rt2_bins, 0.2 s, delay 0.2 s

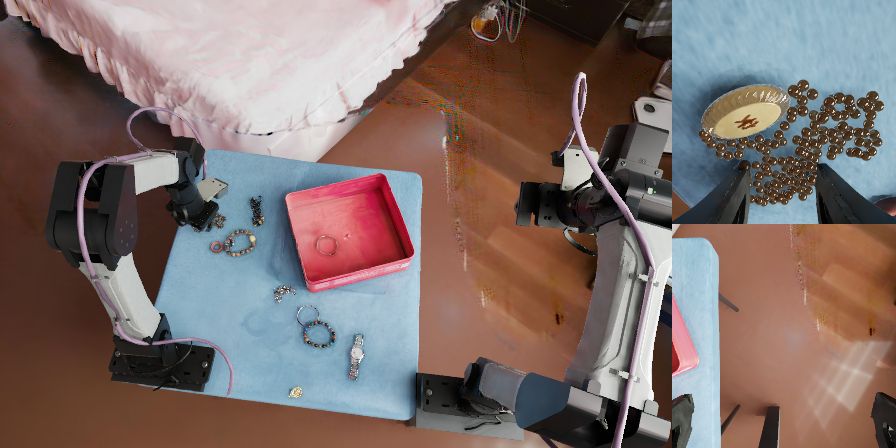R 278 -360 312, 47 -2 -88, -2 -100 1, 90. L 321 323 13, 0 0 -100, -35 -94 0, 33. Camera -104 -30 908, 46 3 -89, 11 -99 2

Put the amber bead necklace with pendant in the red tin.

0 128 128 128 128 128 128 0 126 116 153 128 130 128 255
